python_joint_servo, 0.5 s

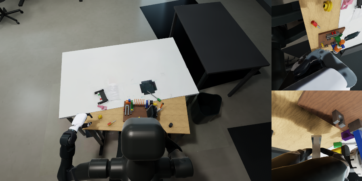R joints -25 -8 33 -24 -118 -21 70, 446 -138 76, 38 -56 -74, 81 59 -3, 15, tips -22 108 163, -23 145 179, -27 98 112, -47 103 114, -64 103 107. L joints 0 49 33 -39 17 16 -55, 328 337 195, 16 -72 -68, 96 -5 28, 27, tips 47 109 158, 49 161 162, 42 111 103, 62 113 95, 77 117 89. Camera -90 27 1272, 52 -1 -85, -1 -100 0
right.servo_j([-0.443, -0.135, 0.582, -0.413, -2.057, -0.361, 1.216])
right.gripper.move(0.015)
right.move_thumb(-0.022, 0.108, 0.163)
right.move_index(-0.023, 0.145, 0.179)
right.move_middle(-0.027, 0.098, 0.112)
right.move_ring(-0.047, 0.103, 0.114)
right.move_little(-0.064, 0.103, 0.107)
left.servo_j([-0.007, 0.853, 0.572, -0.678, 0.291, 0.285, -0.965])
left.gripper.move(0.027)
left.move_thumb(0.047, 0.109, 0.158)
left.move_index(0.049, 0.161, 0.162)
left.move_middle(0.042, 0.111, 0.103)
left.move_ring(0.062, 0.113, 0.095)
left.move_little(0.077, 0.117, 0.089)

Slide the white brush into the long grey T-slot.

right.servo_j([-0.480, -0.186, 0.741, -0.548, -1.925, -0.349, 1.237])
right.gripper.move(0.000)
left.gripper.move(0.030)
left.move_thumb(0.047, 0.110, 0.158)
left.move_index(0.049, 0.160, 0.162)
